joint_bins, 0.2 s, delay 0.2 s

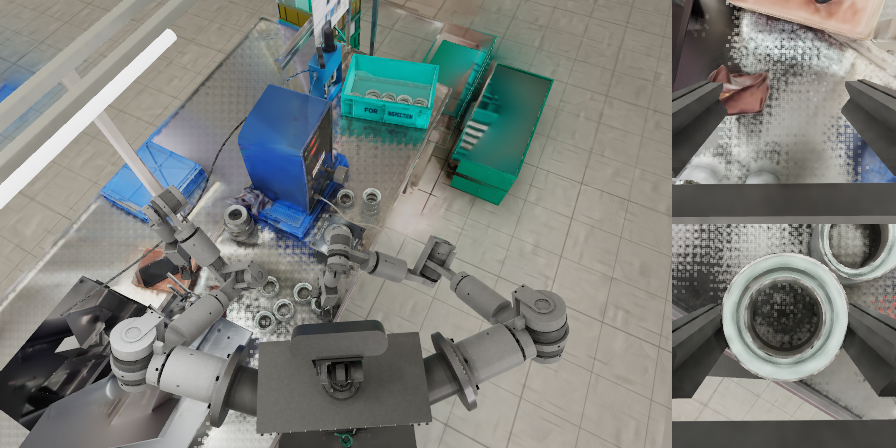R joints 154 -104 -133 -75 47 108 -13, 249 55 62, -2 18 -98, 100 7 0, 67. L joints 25 107 -132 -103 63 139 -45, 388 476 138, -3 -1 -100, 100 -1 -2, 74. Camera -142 -1 1390, 46 -1 -89, -6 -100 -2

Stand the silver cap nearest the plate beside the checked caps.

126 128 126 131 127 124 126 213 128 128 128 128 128 128 128 255
